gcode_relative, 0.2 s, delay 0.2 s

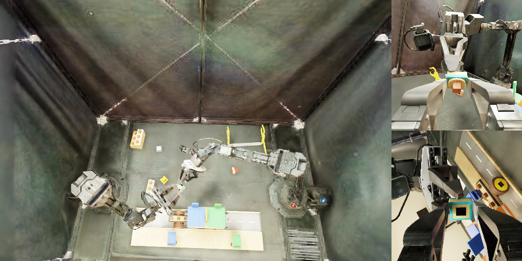R 20 79 194, -59 63 -50, 18 -50 -85, 32. L -5 91 189, 64 -75 18, -76 -59 26, 31. Camera -224 7 1240, 44 1 -90, 3 -100 0

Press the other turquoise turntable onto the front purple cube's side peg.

T1 G91 G1 X0.7 Y0.6 Z0.2 A0.0 B-0.3 C-0.2 S46.3
T2 G91 G1 X-19.6 Y2.9 Z-4.5 A4.7 B-0.7 C-5.2 S0.0
